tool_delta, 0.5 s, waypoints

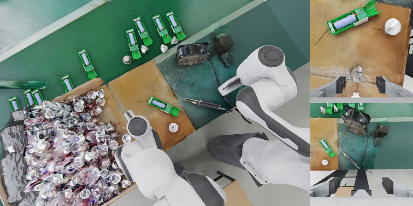R 320 951 226, 1 100 -3, 86 0 50, 78. L -72 1173 50, -1 100 0, 64 1 -77, 57. Camera 1248, -1 99 15, 100 1 0

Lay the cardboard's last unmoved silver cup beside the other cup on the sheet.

R500500500500500500501 L501498503499501500499
